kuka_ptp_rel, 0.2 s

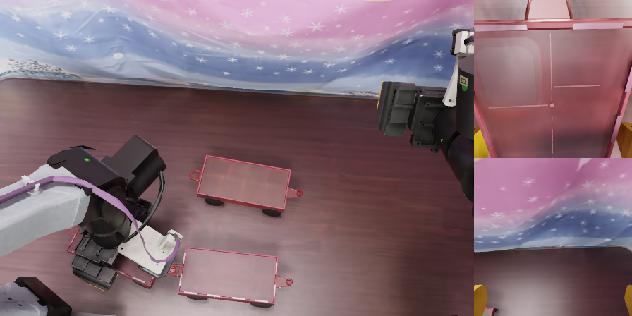R joints 22 53 66 -48 19 12, 277 -223 321, 84 -2 -54, -1 -100 1, 93. L joints -32 73 35 -55 0 76, 135 193 37, -5 3 -100, -95 30 6, 86. Camera -79 -12 827, 44 4 -90, 9 -100 0

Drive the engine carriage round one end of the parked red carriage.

L: PTP_REL {A1 -0.25, A2 -1.29, A3 0.16, A4 -0.91, A5 -0.15, A6 -0.25}
L: GRIP(92.6)
